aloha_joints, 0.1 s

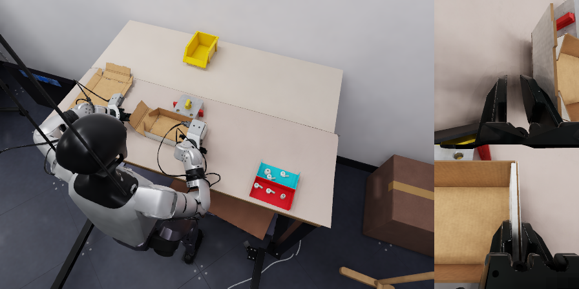R joints -31 -22 20 -13 72 54 -61, 334 -84 26, 68 2 -73, 2 -100 -2, 9. L joints -39 71 -41 12 -111 38 4, 333 202 27, 59 -38 -71, 2 -87 49, 16. Camera -145 -360 937, 46 19 -86, 38 -92 0
[-0.680, 1.240, -0.722, 0.208, -1.934, 0.663, 0.078, 0.20, -0.539, -0.377, 0.348, -0.232, 1.264, 0.935, -1.073, 0.11]

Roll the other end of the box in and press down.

[-0.557, 1.157, -0.484, 0.068, -1.962, 0.686, 0.260, 0.45, -0.532, -0.374, 0.355, -0.230, 1.255, 0.932, -1.080, 0.00]
